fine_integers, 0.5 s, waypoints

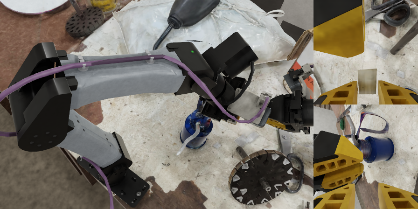R 286 0 176, -27 80 -54, 40 -42 -81, 21. L 269 50 161, 40 -43 -81, -91 -13 -39, 18. Camera -110 0 729, 42 32 -85, 61 -79 0
28571,-21,17606,-20535,-6124,454,2075,26900,5023,16148,21293,-20477,9646,1818

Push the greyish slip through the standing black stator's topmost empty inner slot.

27509,2712,16137,-20572,-6173,453,1568,26892,5027,16132,21292,-20477,9649,1538
